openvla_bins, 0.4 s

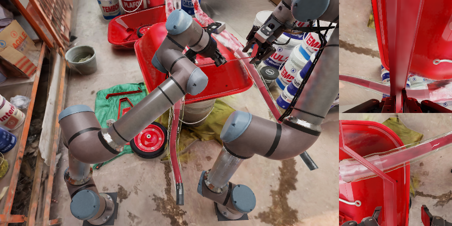R 338 -242 733, -28 49 83, 22 87 -44, 64. L 233 -230 747, 69 17 70, -22 -87 43, 11. Camera 1275, 0 -56 -83

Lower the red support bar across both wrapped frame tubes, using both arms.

127 127 140 128 128 128 93 127 128 128 128 128 128 0
